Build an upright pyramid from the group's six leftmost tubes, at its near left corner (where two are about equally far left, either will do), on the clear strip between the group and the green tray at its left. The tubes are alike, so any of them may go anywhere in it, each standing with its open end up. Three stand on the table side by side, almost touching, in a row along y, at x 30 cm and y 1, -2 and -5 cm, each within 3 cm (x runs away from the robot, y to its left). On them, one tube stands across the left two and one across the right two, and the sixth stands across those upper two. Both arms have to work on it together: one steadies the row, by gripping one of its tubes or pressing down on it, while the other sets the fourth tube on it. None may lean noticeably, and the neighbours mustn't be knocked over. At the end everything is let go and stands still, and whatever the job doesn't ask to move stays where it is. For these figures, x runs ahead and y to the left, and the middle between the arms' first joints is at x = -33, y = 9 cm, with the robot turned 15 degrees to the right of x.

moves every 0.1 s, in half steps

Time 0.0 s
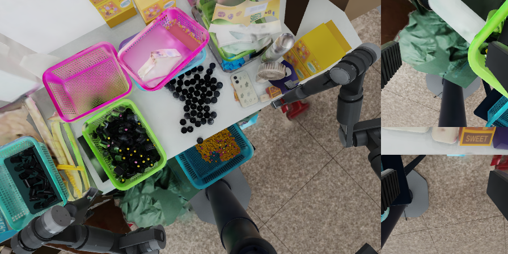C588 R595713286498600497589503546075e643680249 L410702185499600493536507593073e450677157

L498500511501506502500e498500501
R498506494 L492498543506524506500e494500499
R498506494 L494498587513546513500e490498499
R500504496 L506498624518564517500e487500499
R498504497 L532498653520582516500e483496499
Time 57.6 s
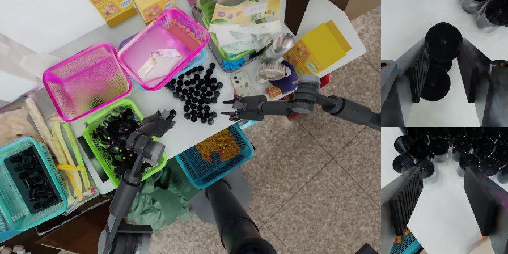C588 R537720280448584511520499598039e661660260 L478730272522593531582500443025e440660167

L500502500500500500520
L500502500500500500520
L500500500500500500514
hold
hold
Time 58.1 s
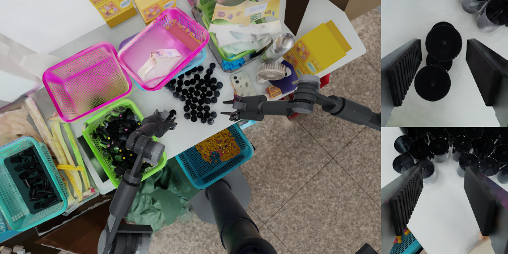C588 R537720280448584511520499598039e661660260 L478730272522593531582500443042e440660167

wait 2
L498488501
L499476503
L499482503
L499480503
L503474501
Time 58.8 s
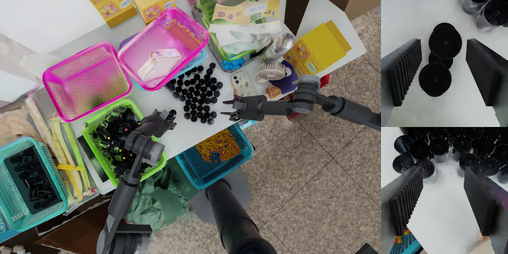C588 R537720280448584511520499598039e661660260 L478727272521593530582500443042e440658168

L501470502
L500472500
L500472500
L501472502
L501470502
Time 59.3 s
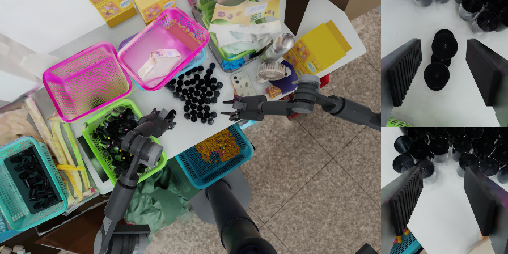C588 R537720280448584511520499598039e661660260 L478720272521593530582500443042e439656169

L500470500
L501470502
L499470503
L500470500
L500472500
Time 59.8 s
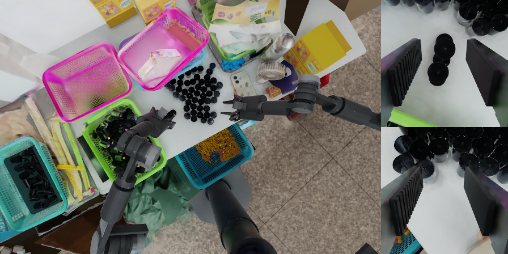C588 R537720280448584511520499598039e661660260 L478712272521593530582500443042e438652170

L501484502
L501494502e491490501
Le493492500
hold
hold
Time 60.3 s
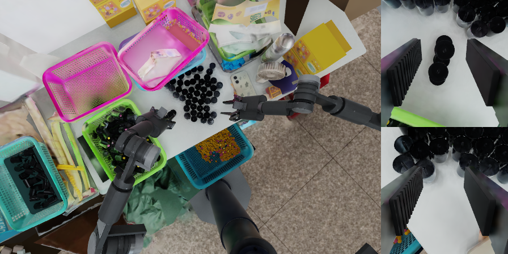C588 R537720280448584511520499598039e661660260 L478711272521593531582500443042e438652170

hold
L503506498e502504499
L512522492497492502500e513516499
L526540485495484503500e527532497
L544552479495480503500e539546494
L554560473494474506500e551554491
L564558470496470505500e560556490
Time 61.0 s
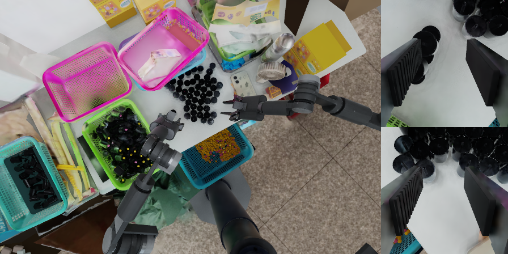C588 R537720280448584511520499598039e661660260 L485722268510595531593502462042e446660169

L571552471498468501500e564558485
L574544471502466499500e566558481
L574532474503466498500e565552479
L569522477505470497500e561544480
L559512481507474496500e551536479
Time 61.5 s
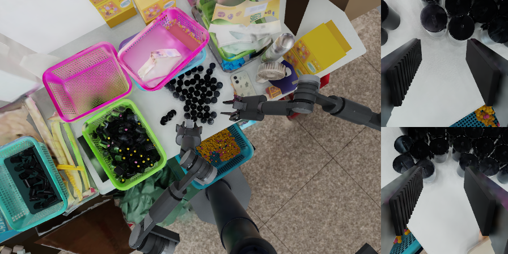C588 R537720280448584511520499598039e661660260 L501730262500593536600502494042e461673165

L547506484507480496500e537528483
L530504490503490498500e522516490
L513502494e509506496
hold
hold
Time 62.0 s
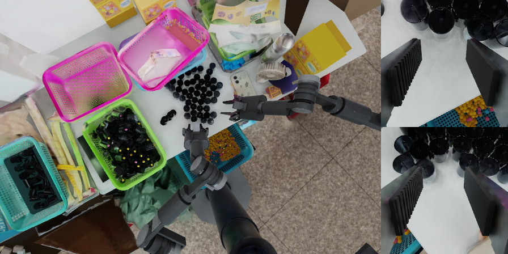C588 R537720280448584511520499598039e661660260 L506730260499593538600501501042e466676163

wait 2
L494512502500500500493
L491522504500500500493
L491520501500500500495
L496522500
L498528501
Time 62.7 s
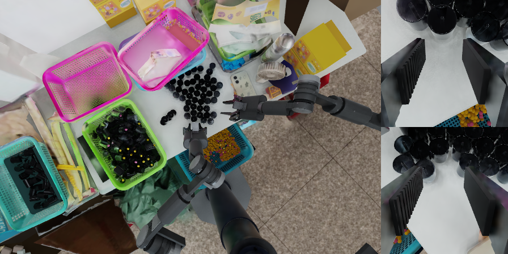C588 R537720280448584511520499598039e661660260 L506735261500592538600500501035e466677162

L498526501
L501522502
L502520503
L501510513
L500502522
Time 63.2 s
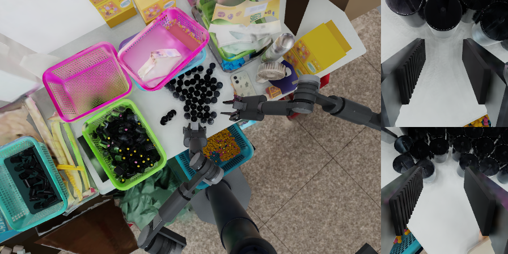C588 R537720280448584511520499598039e661660260 L505740263499593537600501501035e467678162

L500498522
L499498520
L501500516
L500498512
L500498507
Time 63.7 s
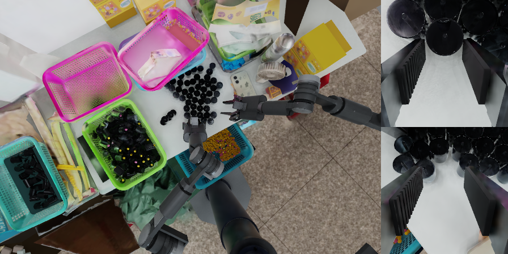C588 R537720280448584511520499598039e661660260 L505740267499593538600501501035e468675164

L500500507
L500500504500500500487
L500498500500500500487
L502500499499500498492
hold
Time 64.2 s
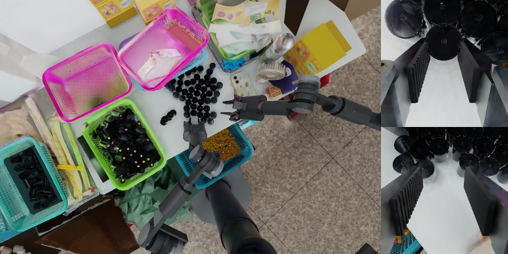C588 R537720280448584511520499598039e661660260 L505740268499593537600501501026e468674165

hold
hold
L498494497500500500507
L495488496
L498480497
L501474497
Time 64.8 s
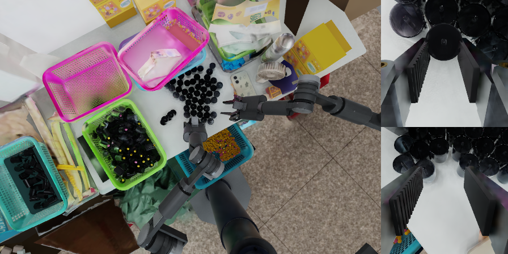C588 R537720280448584511520499598039e661660260 L505737267499593537600500501027e467673165

L501472502
L501472502
L501482502
L503482501
L502474499
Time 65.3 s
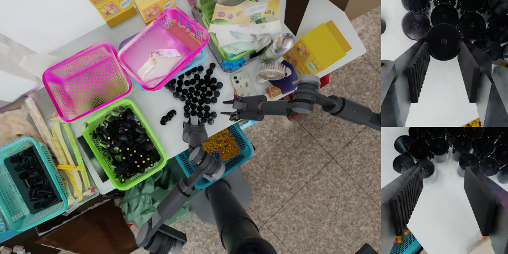C588 R537720280448584511520499598039e661660260 L505731267499593537600501501027e467672166

L502470499
L503470501
L501482502e489486509
L499494503
hold
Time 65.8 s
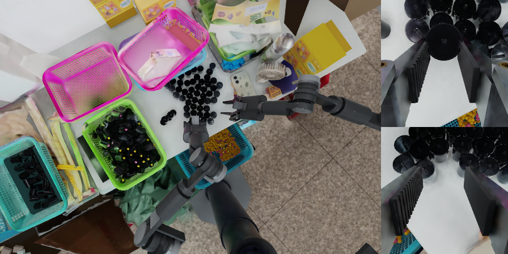C588 R537720280448584511520499598039e661660260 L506726267499593537600500501027e465669168

hold
hold
L479498497e482500498
L429492493497508499500e438498492
L376478489498514501500e390490485
L347462487501514502500e365482475
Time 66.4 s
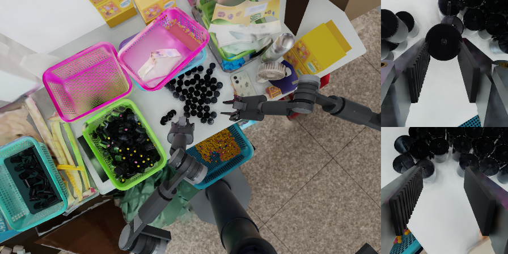C588 R537720280448584511520499598039e661660260 L490723265503593536600499493027e452668166

L354454484503514501500e376478470
L397462488504508502500e415482476
L453484494e465490489
L487496499
hold
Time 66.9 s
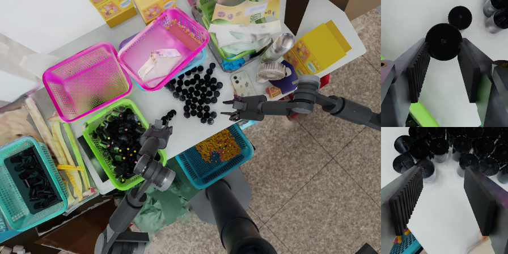C588 R537720280448584511520499598039e661660260 L472717263504593538599501488027e436665162

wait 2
L505504511
L510506522
L513506525
L512506523
L508504516
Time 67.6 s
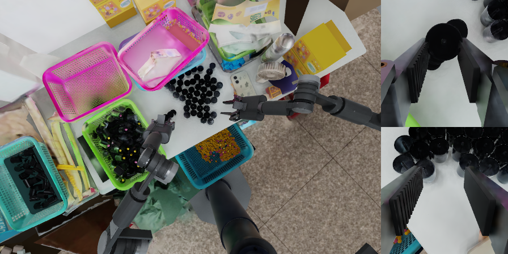C588 R537720280448584511520499598039e661660260 L475719267504593537599500488027e439664165

L505510508e519506504
L505516504e519512500
L506510501
L503508501
L501506502
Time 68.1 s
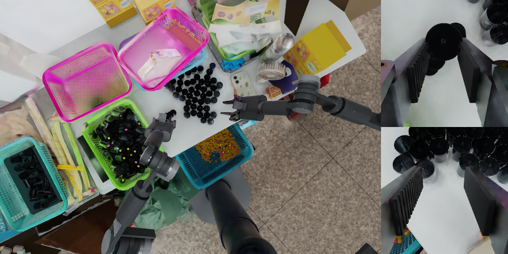C588 R537720280448584511520499598039e661660260 L476720269504593538599500487027e441664165

L500504500
hold
L500502500500500500518
L500502500500500500518
L500500500500500500514
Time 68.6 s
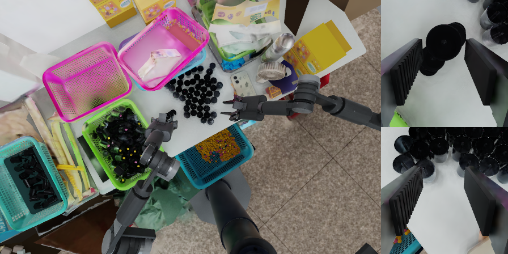C588 R537720280448584511520499598039e661660260 L476721269505593538599500488041e441665165

L500500500500500500505
hold
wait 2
L498488501
L497476499
L500482500
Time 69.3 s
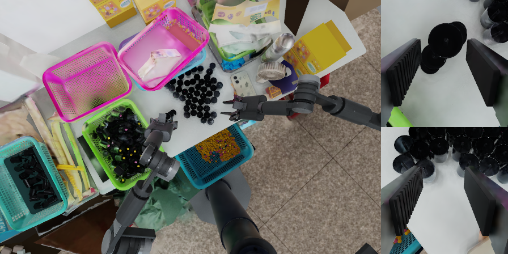C588 R537720280448584511520499598039e661660260 L475720269504593537599501487042e441664165

L500480500
L498474497
L499470498
L499474498
L500486500
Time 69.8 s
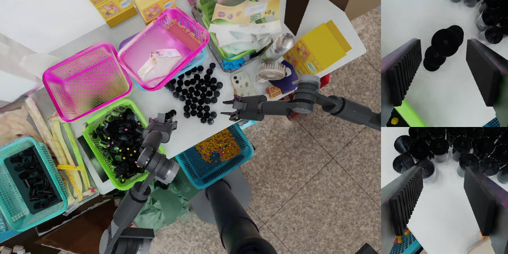C588 R537720280448584511520499598039e661660260 L475713268504593538599501487042e440662166

L500496500
hold
hold
L497492495502502499500e493500497
L487476484505508497500e470506483
L475460469509516496500e448512467
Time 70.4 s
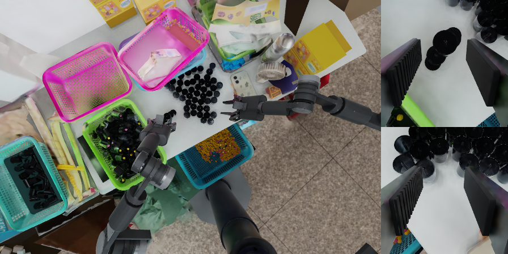C588 R537720280448584511520499598039e661660260 L474708266508591541598500482042e437662164

L467448457512520497500e436514456
L469452456512520500500e441512457
L477468467507512500500e461508468
L489488486e484504486
L496500498
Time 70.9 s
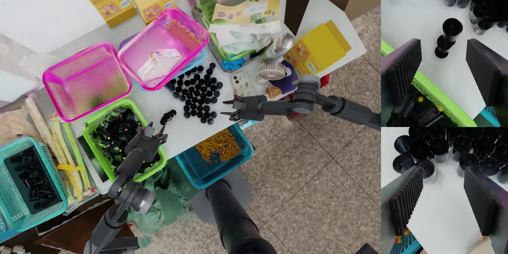C588 R537720280448584511520499598039e661660260 L469700259513588545596501471042e426664157

hold
hold
hold
hold
hold
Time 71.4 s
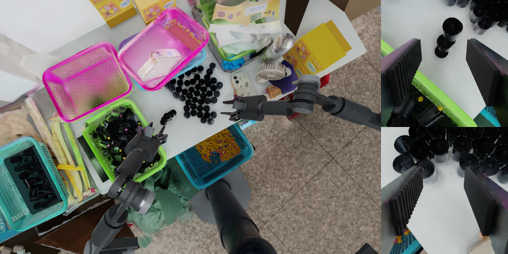C588 R537720280448584511520499598039e661660260 L469700259513588545596501471042e426664157

hold
hold
hold
hold
hold
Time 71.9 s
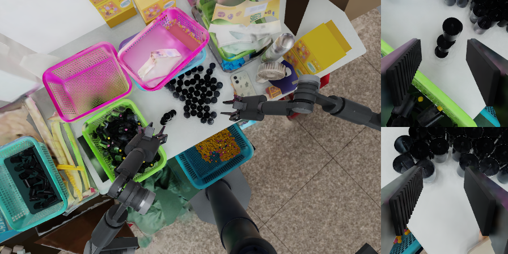C588 R537720280448584511520499598039e661660260 L469700259513588545596501471042e426664157

hold
hold
hold
hold
hold
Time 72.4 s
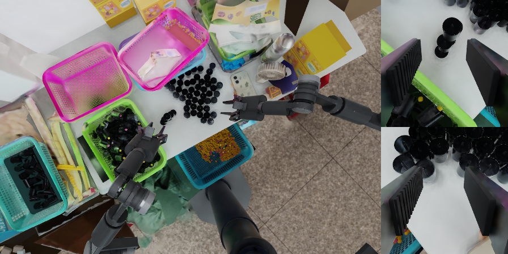C588 R537720280448584511520499598039e661660260 L469700259513588545596501471042e426664157

done
